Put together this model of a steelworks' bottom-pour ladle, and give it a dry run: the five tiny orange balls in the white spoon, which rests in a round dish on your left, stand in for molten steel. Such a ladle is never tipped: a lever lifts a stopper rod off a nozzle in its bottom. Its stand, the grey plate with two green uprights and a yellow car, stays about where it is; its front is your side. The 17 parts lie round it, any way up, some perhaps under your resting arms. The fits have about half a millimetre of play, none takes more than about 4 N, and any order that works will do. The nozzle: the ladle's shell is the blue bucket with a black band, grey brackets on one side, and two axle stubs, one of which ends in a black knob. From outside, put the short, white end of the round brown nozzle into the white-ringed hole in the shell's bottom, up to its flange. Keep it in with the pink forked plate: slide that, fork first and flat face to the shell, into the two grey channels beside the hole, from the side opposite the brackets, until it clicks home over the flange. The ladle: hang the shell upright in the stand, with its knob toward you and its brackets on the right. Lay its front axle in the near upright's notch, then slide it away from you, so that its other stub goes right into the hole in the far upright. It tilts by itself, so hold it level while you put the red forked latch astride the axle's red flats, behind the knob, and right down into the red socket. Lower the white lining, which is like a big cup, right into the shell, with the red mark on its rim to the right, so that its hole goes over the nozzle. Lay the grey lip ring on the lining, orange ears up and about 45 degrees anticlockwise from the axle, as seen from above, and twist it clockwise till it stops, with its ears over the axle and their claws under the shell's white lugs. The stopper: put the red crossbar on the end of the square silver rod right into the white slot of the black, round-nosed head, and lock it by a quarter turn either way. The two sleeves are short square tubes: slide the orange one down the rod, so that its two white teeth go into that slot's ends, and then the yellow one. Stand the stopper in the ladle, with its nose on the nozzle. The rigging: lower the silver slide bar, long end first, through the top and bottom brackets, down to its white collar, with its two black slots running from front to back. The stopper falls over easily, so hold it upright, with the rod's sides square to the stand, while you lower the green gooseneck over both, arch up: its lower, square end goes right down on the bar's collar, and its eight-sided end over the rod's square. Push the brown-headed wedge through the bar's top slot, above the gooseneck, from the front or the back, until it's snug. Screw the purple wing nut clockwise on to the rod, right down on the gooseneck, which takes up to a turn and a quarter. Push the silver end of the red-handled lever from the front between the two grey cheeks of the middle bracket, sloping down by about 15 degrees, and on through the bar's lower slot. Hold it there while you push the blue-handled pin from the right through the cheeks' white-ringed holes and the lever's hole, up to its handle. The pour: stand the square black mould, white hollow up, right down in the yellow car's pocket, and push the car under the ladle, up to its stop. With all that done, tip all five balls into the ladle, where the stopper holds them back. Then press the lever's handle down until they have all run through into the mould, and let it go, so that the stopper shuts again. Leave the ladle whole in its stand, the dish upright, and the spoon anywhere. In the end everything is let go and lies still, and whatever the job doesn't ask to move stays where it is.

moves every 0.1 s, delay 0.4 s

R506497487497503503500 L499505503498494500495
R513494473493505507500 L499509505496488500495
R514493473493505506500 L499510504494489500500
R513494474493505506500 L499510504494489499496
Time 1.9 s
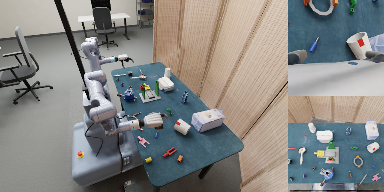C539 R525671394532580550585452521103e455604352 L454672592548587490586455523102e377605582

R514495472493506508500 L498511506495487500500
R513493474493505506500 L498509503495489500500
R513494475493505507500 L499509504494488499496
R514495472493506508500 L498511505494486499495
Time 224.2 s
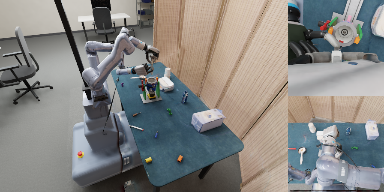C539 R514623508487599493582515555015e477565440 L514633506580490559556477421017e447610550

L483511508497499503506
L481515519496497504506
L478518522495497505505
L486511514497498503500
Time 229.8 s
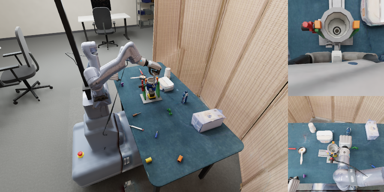C539 R519642492492596526596500528015e486574431 L421706571511570570599500484035e373632570

R500506498499497499490
R500506498
R500503500
R500502501
R499504501
R499504501
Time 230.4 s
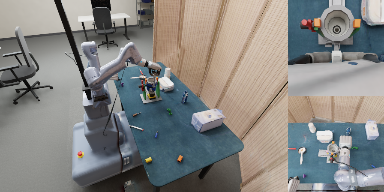C539 R520643491492596526595500530015e487574431 L421706572511570570599500484035e373632570

R499503501
R499503500
R500505500
R500508500
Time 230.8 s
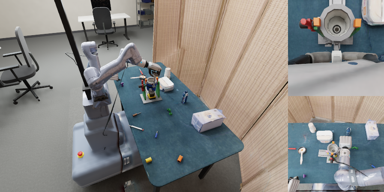C539 R520645491492596525595500531015e487575431 L421706572511570570599500484035e373632570

R500500500
R500500500500500500490
R501498500
hold
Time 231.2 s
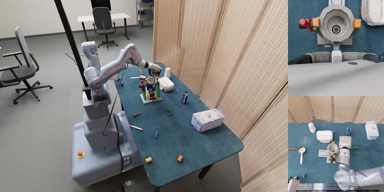C539 R520645492493596526595499531015e487576431 L421706572511570570599500484035e373632570

R499501500
R499503500499499501490
R499504500
R500504500
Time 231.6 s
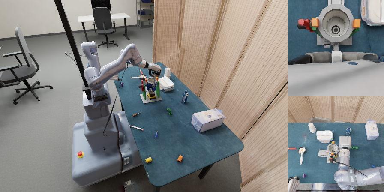C539 R520646492493596526595499530015e487576432 L421706572511570570599500484035e373632570

R500505499
R500507499
R499507499
R498508498499501502490
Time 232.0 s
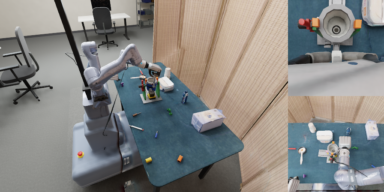C539 R520646492492596526595499531015e487577432 L421706572511570570599500484035e373632570

R498509498499501503490
R498508499
R498509499500500500491
R499510500501500499491
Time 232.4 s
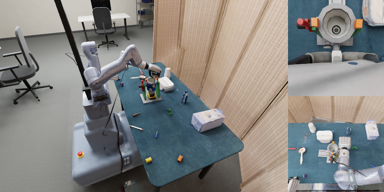C539 R520648492492596526595499531015e488578432 L421706572511570570599500484035e373632570

R500509500501500498491
R500507501
R501506501
R501505500
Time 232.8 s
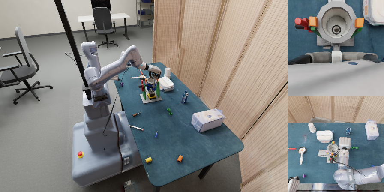C539 R520651492492596526595500530015e488580433 L421706572511570570599500484035e373632570

R500506500
R499507500
R500506500
R500506500
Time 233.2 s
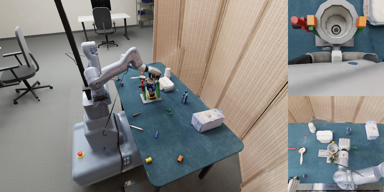C539 R520654492493596527595499530015e488582434 L421706572511570570599500484035e373632570

R500507500
R500506500
R500506500
R500507500
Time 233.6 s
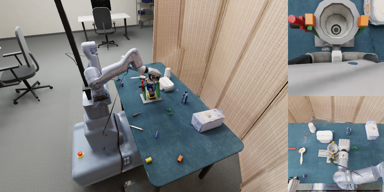C539 R520657492493596527595498530015e489584435 L421706572511570570599500484035e373632570

R500506499
R500504499
R500503500
R500504500
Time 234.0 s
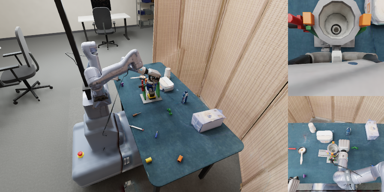C539 R520659492493596527595498530015e489586435 L421706572511570570599500484035e373632570

R500504499
R500504499
R500504499
R500505499
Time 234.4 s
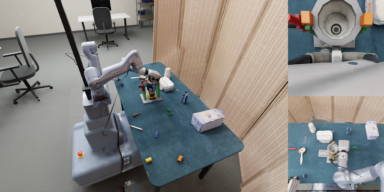C539 R520660493493596527595498530015e489587436 L421706572511570570599500484035e373632570

R500506500
R500505500
R500504499499500501491
R500500500500500500491
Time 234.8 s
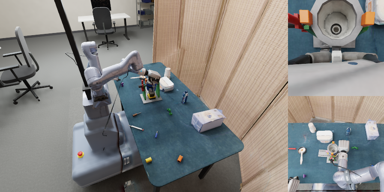C539 R520662493493596527595498530015e489588436 L421706572511570570599500484035e373632570

R500500500
hold
hold
R500502500500500500514
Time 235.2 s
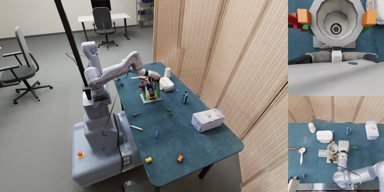C539 R520663493493596527595498530015e489589436 L421706572511570570599500484035e373632570

R500504500500500500513
R500504500500500500507
hold
hold
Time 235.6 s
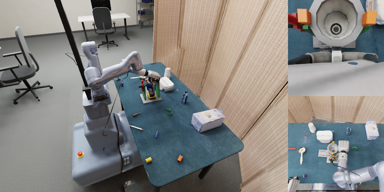C539 R520663493493596527595498530015e489589437 L421706572511570570599500484035e373632570

hold
hold
hold
R500498500500500501496
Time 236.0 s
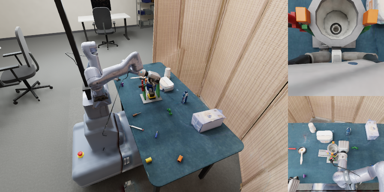C539 R520664493494596527595498530016e489590437 L421706572511570570599500484035e373632570

R500496500
R500496500500500500483
R499498500500500500484
hold
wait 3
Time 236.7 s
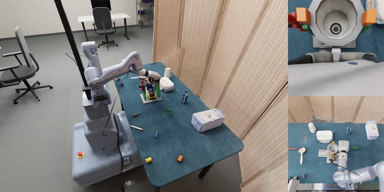C539 R520663492493596527595498530009e489589436 L421706572511570570599500484035e373632570

hold
hold
hold
R501497501
R501494501
R501496501
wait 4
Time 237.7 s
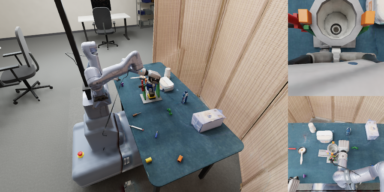C539 R520662493493596527595499530009e489588436 L421706572511570570599500484035e373632570

R500500499499499500496
R499500497498499501496
R499500497
R499500497
R499501497
R500501498
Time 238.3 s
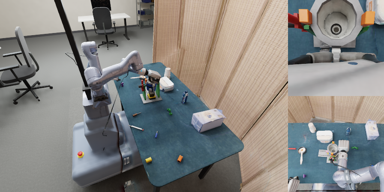C539 R520662493493596526595499531009e489588436 L421706572511570570599500484035e373632570

R500501498
R500501498
R500501498
R500501498
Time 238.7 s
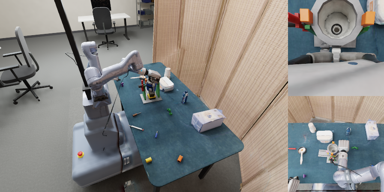C539 R520661492492596526595500531009e489587435 L421706572511570570599500484035e373632570

hold
hold
hold
R500501499
R500503499
R500504499
R500503500
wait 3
R500503500500499500518
R500505500500500500518
R499504500500500500509
R500500503
R500499503
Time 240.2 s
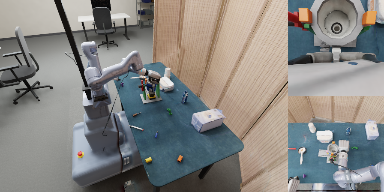C539 R520662492492596525595500531009e489588435 L421706572511570570599500484035e373632570

R499499502
R499499502
R499499503
R500500502
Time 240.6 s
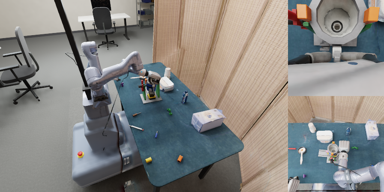C539 R520663491492597525595500531014e489589436 L421706572511570570599500484036e373632570

R500500502
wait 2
L501504505
L501508509
L502508510500499500500
L502506508
L502505506
L502505506
L502503504
L502503504
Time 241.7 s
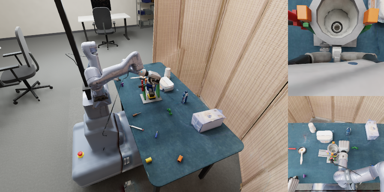C539 R520663492492597525595500531014e490589435 L421708574510571570599500485036e374633569

L502505504
L502505504
L501502503
hold
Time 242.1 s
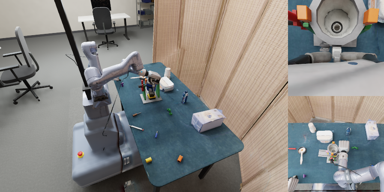C539 R520663492492597525595500531014e490589435 L421710576510571570599500485036e374633569

L501500501500500500487
L501500501500500500487
L501500501500500500495
hold
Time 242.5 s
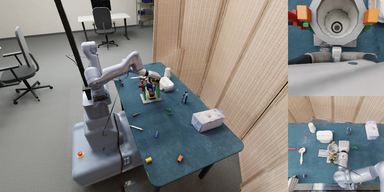C539 R520663492492597525595500531014e490589435 L421711577510571570599500485036e374634568

hold
hold
L500500500500500500495
L500500500500500500495
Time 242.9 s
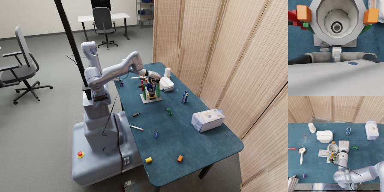C539 R520663492492597525595500531014e490589435 L421711578510571570599500485030e374634568

hold
hold
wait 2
L500500500500500500479
L500500500500500500479
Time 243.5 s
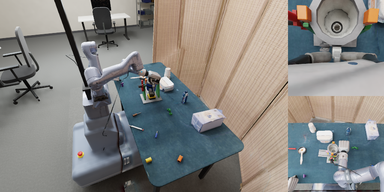C539 R520663492492597525595500531014e490589435 L421711578510571570599500485024e374634568

L500500500500500500483
L500500500500500500483
L500500500500500500483
hold
hold
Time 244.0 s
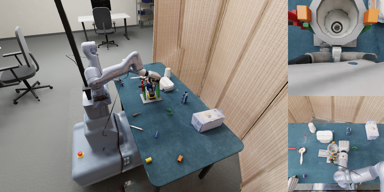C539 R520663492492597525595500531014e490589435 L421711578510571570599500485023e374633569

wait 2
L501486499
L502472498
L511470491503503497490
L519476483506506495490
L522479478506507494490
L514487486503504496490
R500500500500500500510 L514488486503504496490
R500500500500500500510 L520484482506506495490
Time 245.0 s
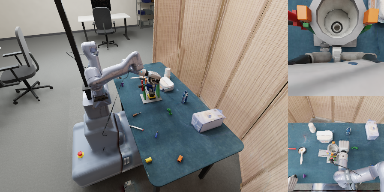C539 R520663492492597525595500531014e490589435 L424702576513567573599499483023e376629572

R500500500500500500507 L524481477506507494490
R501498498 L516487485503504496490
R502495495 L516487485503504496490
R503492492 L521482482506506495490
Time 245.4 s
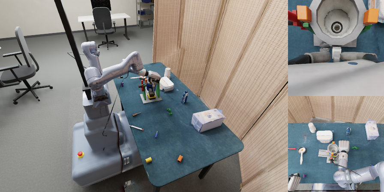C539 R520664492492596525595500532018e490589435 L431696570523560577597495475023e378630572

R504490491 L525480477506507493490
R502493494 L516488484504504495490
R503496489500499499500 L516488484504505496490
R504497482499497498500 L521483481506506495490
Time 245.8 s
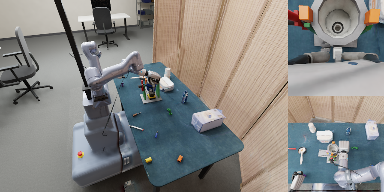C539 R520663491491596525595500532021e490588435 L439689564532552579594492467023e382631572

R506496478499497497500 L524480478506507494490
R504497486 L516488484504505496490
R502509486499495497500 L516488485504505496490
R501519482498492494500 L520484481506506495490
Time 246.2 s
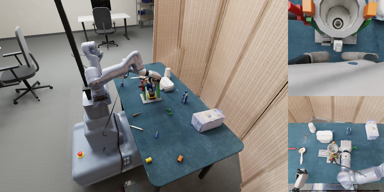C539 R521661487492597525594499533021e491586430 L447683557541542581591489459023e386633572

R500526477496491494500 L524480478506507494490
R500516486497493496500 L516487484504504496490
R499514486497494495500 L516487485504504496490
R498517484497492494500 L520484481506506495490
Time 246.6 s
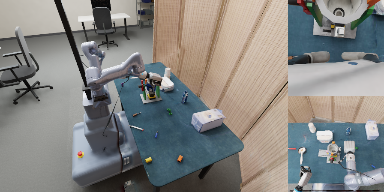C539 R522662481495597524592495539021e493587424 L455677551550532581587488451023e392633572

R496522479496491494500 L524481478507507494490
R498513487497494495500 L516487485504505496490
R495512488496495495500 L516487485504505497490
R494513485496493494500 L520483482506506495490
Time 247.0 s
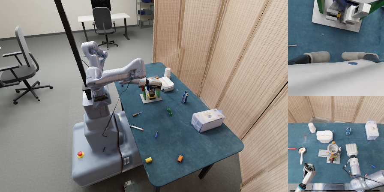C539 R522670474500598520587491548021e494593420 L463671544557522579582487444023e397633572

R492517480494492494500 L523481479507507494490
R495510487496495495500 L515488487505504496490
R493509487496495495500 L516487487505504496490
R490511482495493494500 L521484483507506495490
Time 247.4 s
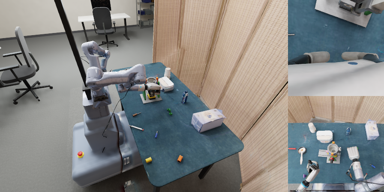C539 R520676468506599515581487557021e495600418 L471664537565512575576487437023e404631572

R487515478493492494500 L524481479507507495490
R492509486496495495500 L516487487505504497490
R491508485496495496500 L516487487505504496490
R487510479494493495500 L520485483507506495490
